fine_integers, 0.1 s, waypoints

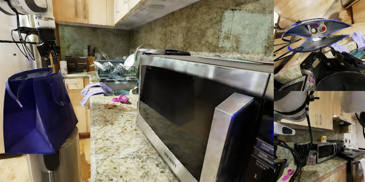R 593 394 217, 4 -3 -100, 83 56 2, 45. Camera 325 -487 307, 70 66 -27, 69 -72 4
59333,39363,21694,14422,27333,-83,4522

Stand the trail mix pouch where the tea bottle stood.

59266,39541,22163,14338,27810,-98,4501
